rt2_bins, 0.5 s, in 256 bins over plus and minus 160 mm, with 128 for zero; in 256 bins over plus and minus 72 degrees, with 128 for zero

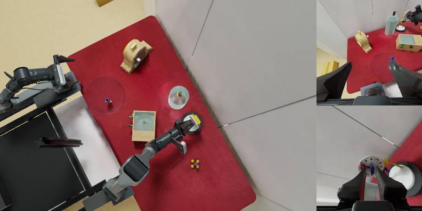R 476 -207 149, 99 6 -16, -11 -50 -86, 23. L 100 272 265, 82 -12 -57, -23 -96 -13, 100. Camera 283 -223 1397, 8 14 -99, 88 -48 0

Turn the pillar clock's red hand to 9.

0 115 125 130 128 128 128 193 128 128 128 128 128 128 0
